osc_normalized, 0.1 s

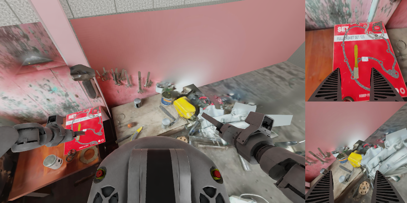R 340 -260 343, 77 3 -63, -28 -88 -38, 119. L 365 484 134, 42 12 -90, 28 -96 0, 87. Base. Camera 50 25 826, 64 0 -77, 0 -100 0

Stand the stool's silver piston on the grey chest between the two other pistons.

[0.000, 0.000, 0.000, 0.000, 0.000, 0.000, -0.99, -0.058, -0.001, 0.100, 0.005, -0.021, 0.031, -0.47, 0.000, 0.000, 0.000]
